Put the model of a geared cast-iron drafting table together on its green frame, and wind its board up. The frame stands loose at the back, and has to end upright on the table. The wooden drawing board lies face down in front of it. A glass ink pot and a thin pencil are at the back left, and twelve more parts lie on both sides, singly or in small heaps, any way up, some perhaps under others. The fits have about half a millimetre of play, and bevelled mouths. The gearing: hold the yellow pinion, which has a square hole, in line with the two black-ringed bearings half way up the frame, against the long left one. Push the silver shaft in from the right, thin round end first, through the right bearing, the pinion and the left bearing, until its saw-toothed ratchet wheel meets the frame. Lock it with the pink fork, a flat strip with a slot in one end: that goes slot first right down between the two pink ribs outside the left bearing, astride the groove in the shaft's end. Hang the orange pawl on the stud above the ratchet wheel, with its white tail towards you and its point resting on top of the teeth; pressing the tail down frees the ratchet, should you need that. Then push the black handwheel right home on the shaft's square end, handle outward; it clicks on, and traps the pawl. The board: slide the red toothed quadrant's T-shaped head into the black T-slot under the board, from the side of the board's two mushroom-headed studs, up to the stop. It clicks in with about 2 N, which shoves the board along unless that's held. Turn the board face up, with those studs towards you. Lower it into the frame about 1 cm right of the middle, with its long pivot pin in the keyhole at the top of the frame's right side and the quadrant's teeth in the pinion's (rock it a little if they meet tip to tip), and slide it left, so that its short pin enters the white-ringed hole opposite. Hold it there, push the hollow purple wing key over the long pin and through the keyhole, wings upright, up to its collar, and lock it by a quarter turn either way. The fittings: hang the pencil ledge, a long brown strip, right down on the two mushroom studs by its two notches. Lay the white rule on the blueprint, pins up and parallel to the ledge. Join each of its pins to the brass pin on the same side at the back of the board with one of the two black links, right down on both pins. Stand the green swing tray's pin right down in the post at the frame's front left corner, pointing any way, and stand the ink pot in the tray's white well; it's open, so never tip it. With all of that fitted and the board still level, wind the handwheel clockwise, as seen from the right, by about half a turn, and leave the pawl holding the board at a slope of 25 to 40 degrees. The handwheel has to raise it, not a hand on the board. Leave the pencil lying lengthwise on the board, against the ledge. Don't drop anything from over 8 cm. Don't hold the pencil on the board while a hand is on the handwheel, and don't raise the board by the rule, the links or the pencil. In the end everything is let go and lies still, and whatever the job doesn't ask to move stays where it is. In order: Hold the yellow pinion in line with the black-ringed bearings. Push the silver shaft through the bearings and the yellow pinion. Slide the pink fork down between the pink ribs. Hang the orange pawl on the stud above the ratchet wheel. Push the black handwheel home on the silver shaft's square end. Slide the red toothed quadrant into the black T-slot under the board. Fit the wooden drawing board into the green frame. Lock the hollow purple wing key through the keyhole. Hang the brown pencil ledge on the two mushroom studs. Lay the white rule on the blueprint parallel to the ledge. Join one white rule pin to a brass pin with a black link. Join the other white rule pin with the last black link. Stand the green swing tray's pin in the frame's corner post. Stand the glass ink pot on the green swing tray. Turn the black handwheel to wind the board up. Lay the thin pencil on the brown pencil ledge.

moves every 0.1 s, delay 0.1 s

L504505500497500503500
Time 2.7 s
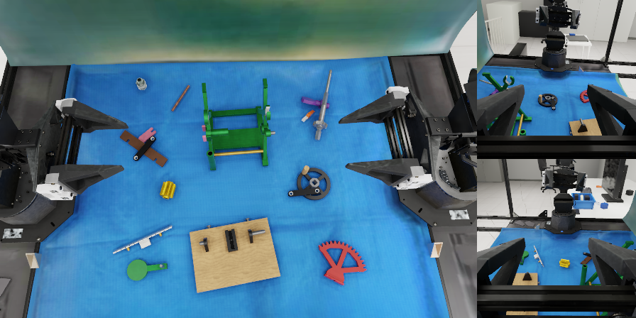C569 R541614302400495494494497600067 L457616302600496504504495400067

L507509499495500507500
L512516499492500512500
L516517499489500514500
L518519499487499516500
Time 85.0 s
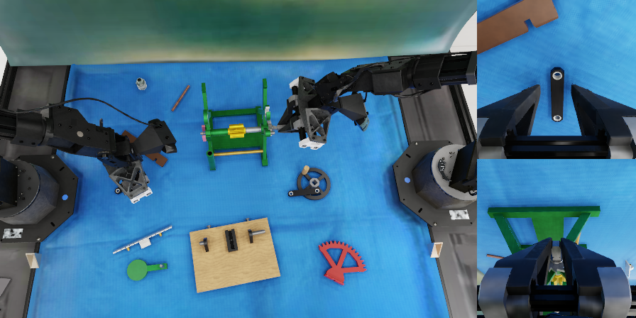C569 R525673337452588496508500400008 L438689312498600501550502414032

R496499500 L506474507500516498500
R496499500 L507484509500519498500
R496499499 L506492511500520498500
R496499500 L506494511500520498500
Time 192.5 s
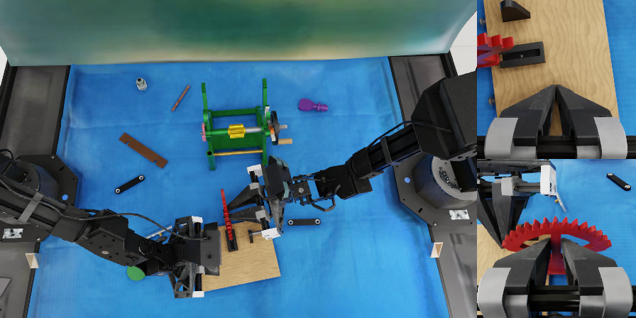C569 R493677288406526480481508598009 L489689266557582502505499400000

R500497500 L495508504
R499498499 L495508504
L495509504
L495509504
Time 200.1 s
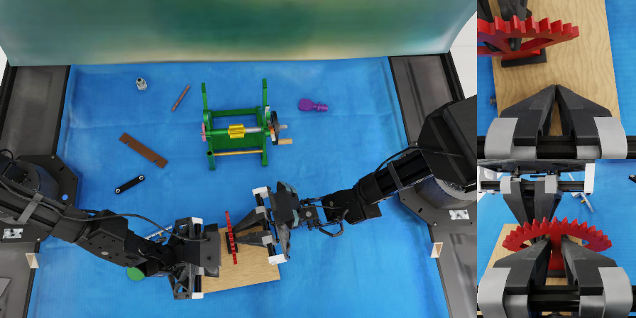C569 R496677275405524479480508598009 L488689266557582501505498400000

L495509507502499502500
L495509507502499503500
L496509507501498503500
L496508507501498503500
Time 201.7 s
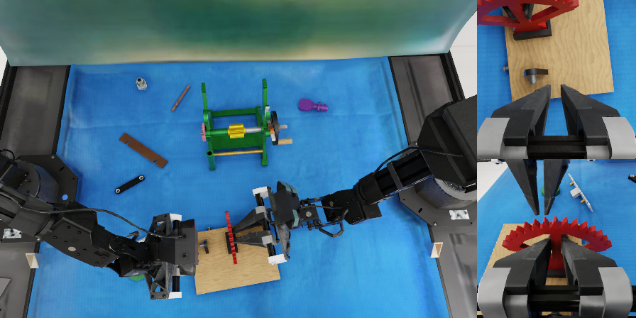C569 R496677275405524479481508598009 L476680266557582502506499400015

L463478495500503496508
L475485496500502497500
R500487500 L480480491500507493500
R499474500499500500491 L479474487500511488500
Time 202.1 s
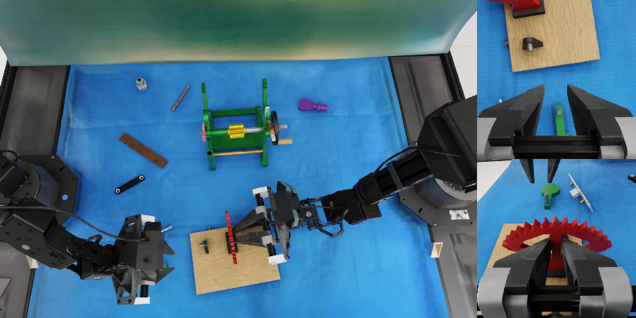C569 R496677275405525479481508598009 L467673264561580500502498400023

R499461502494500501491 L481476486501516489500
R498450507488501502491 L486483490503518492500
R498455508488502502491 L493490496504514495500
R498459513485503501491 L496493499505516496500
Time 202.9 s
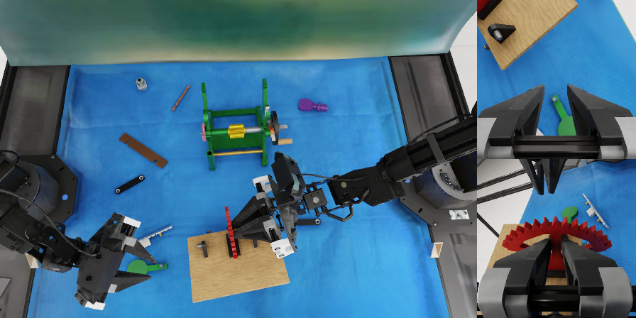C569 R496656276407523471482542589009 L460664259568571480460513409023

R498467514479502501491 L503490503506517492500
R498468514478502501491 L504488504506516490500
R497469514478502502491 L504487504506515489500
R497470512479502502491 L504486504506515488500
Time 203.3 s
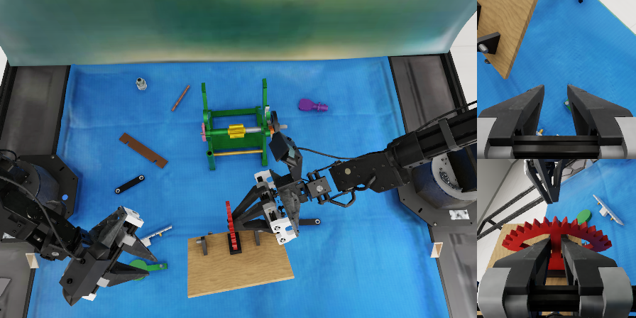C569 R496650279408520466487566574009 L461660260570565471443527422023

R497471512479502503491 L505485504507514487500
R497473512479502503491 L507484506507512486500
R496473512478502503491 L507483506507512485500
R497475511478502502491 L507483508508511484500
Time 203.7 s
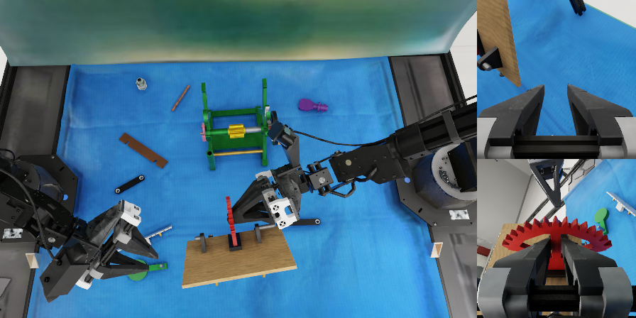C569 R496645280408515463492583555009 L463654262575556465437545437023

R497475511478502502491 L507482509509510484500
R497477512478503503491 L507482510510508483500
R497477511478503503491 L507481510510507483500
R497481511478503502491 L507481511509505483500
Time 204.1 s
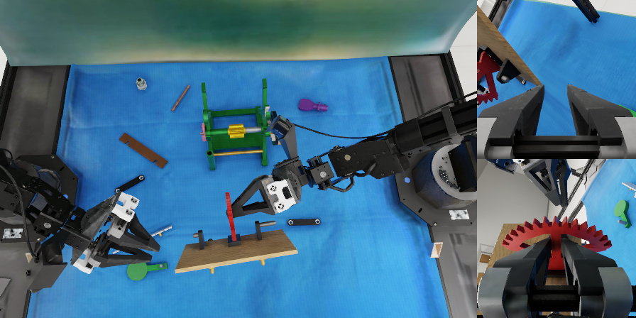C569 R496641282408508462495595530009 L465647265581545463442567454023

R498485510477502501491 L508481513509503483500
R498488510477502501491 L508480515509501483500
R499490511477503501491 L507480515509501483500
R499491510478503501491 L507480516510500483500
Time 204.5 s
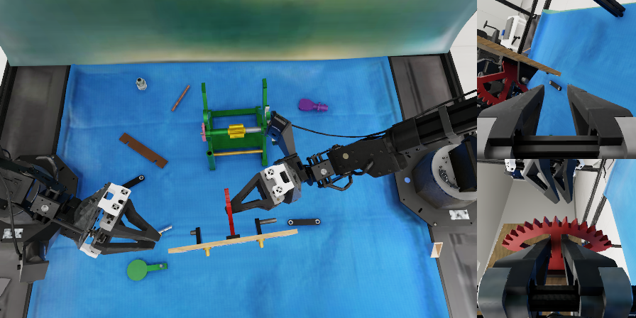C569 R496638282408500461499600503009 L466640269588532464456584469023

R500492510478503501491 L506481517511499483500
R500494508478503501491 L505481518512498484500
R501494506477502501491 L505480519512497484500
R501494505477502501491 L504481520512496485500
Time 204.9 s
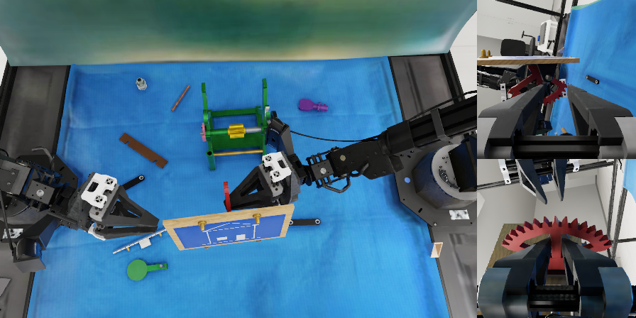C569 R495637284407493465502597475009 L467632275593519469476596486023

R501495503477502500491 L504482521512495485500
R501495503478502500491 L503482521512494486500
R501495503479502501491 L503485521511494487500
R501495504486502501491 L502490515506495492500
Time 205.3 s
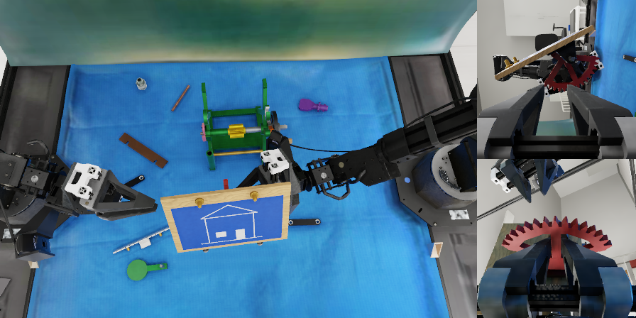C569 R495637284406487468505587450009 L467625281597507476494600503023

R502495504485502501491 L502492512504495494500
R502495504481502501491 L502493510505496495500
R502496503478502501491 L502496507503497497500
R501496501478502501491 L502499505
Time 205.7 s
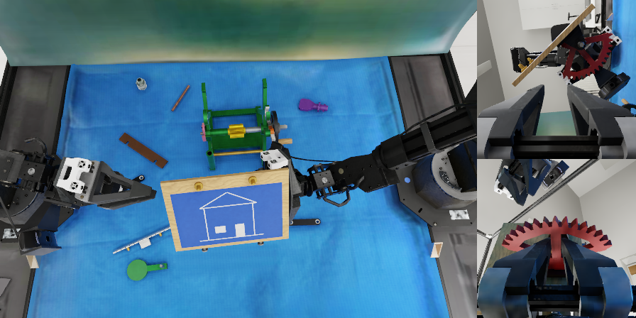C569 R496637284405483472506574433009 L467623284598502480500599511023

R501496501478502501491 L502501503
R502495501478503501491 L502502502
R502495501478503501491 L502502502
R502496501478502501491 L502502502
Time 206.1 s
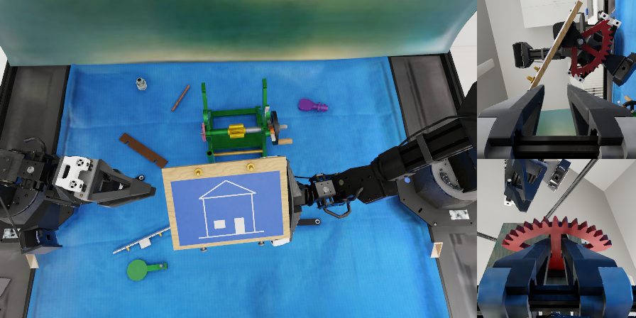C569 R496637282404479479507552415009 L467622285598502481500599511023

R501497502477502501491 L502501502
R501496501477502501491 L502501501
R501496501478503501491
R500495500479503501491
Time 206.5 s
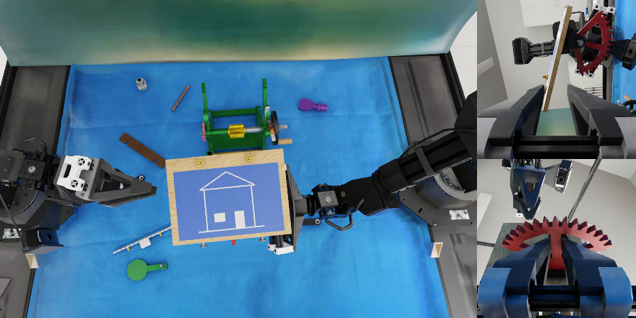C569 R497639281403478486508527404009 L468623285598502482500599510023

R499494501483502502491
R499492501487502503491
R499491504492502503491
R498490504496502503491
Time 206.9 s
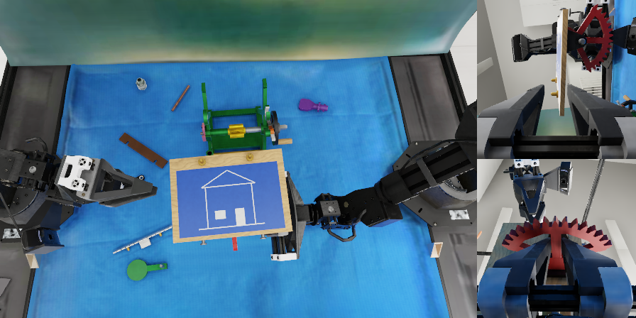C569 R497640280403478491507511401009 L468623285598502482500599510023

R498490504498502503491
R498491504499501503491
R498490503499501504491
R498491504499501503491
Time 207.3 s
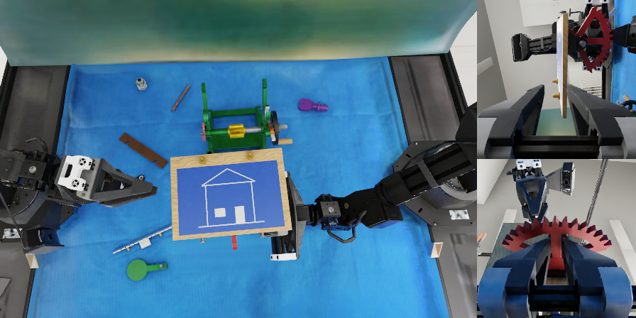C569 R497640280403478492506510401009 L468623285598502482500600510023

R499492503499501503491
R499494503
R499495503
R500497503
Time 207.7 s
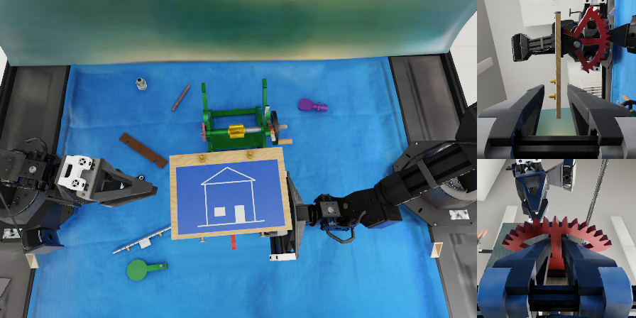C569 R497638280403476492506509401009 L468623285598502482500600510023

R500498503
R500498502
hold
hold
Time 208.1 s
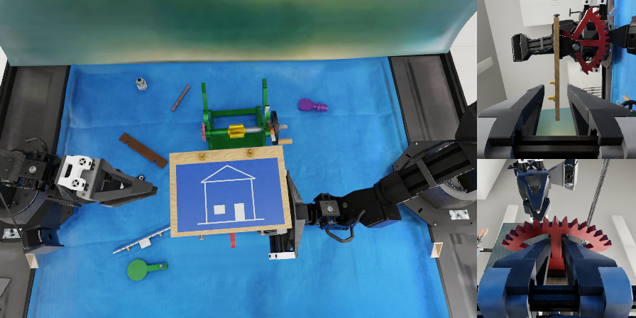C569 R496638281403476492505509401009 L468623285598502482500600510023

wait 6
L508500498499501500500
L515500497
L514500498
L513500499
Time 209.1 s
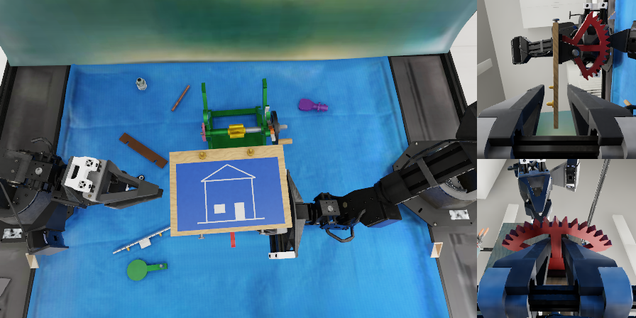C569 R496638281403476493505509401009 L471623284598502480499600509023

L512500500
L512499499
L508499500
L507499500
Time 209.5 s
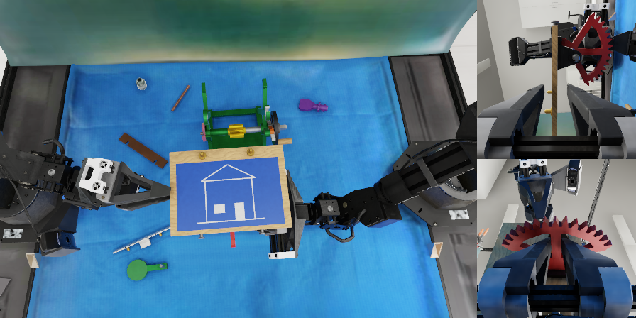C569 R496638281403476493505509401009 L475623284598502481499600508023

L507499499
L508499499
L508499498
L506499499
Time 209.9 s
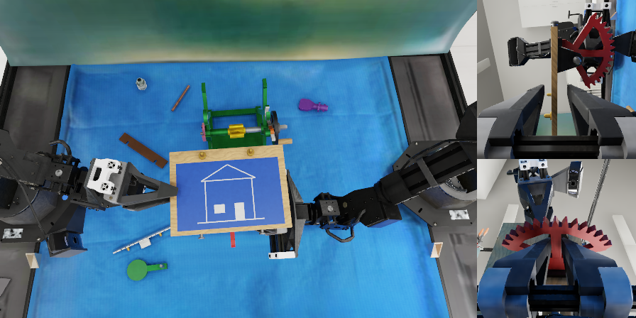C569 R496638281403476493505509401009 L478623284598503481499600508023

L503499499
hold
hold
hold
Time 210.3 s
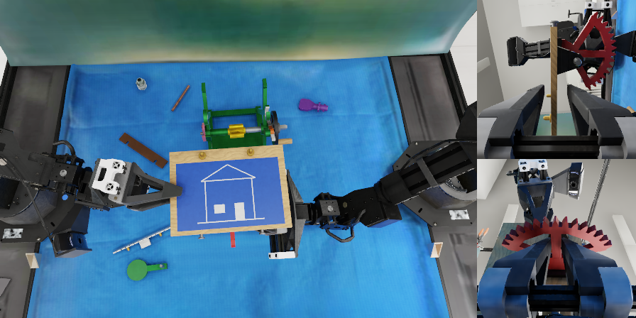C569 R496638281403476493505509401009 L479623284598502481499600508023

hold
L499499499500501499477
L499499500500501499477
L500500500499500500490
